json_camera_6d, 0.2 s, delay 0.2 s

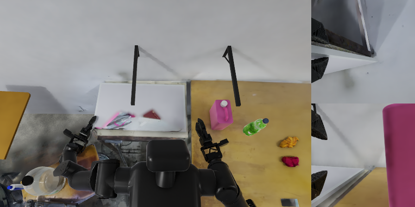R 274 114 1265, -27 -81 51, 1 53 85, 60. L -444 107 1415, 34 -74 58, 27 -51 -81, 26. Camera 1338, -1 -38 -92
{"right": {"position": [0.274, 0.114, 1.265], "rotation": [0.963, -0.233, 0.136, 0.009, 0.531, 0.847], "gripper": 0.060}, "left": {"position": [-0.444, 0.107, 1.415], "rotation": [-0.898, -0.439, -0.028, 0.275, -0.510, -0.815], "gripper": 0.026}}

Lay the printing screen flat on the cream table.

{"right": {"position": [0.276, 0.116, 1.264], "rotation": [0.963, -0.232, 0.135, 0.010, 0.533, 0.846], "gripper": 0.060}, "left": {"position": [-0.440, 0.119, 1.424], "rotation": [-0.889, -0.458, -0.028, 0.298, -0.531, -0.793], "gripper": 0.015}}
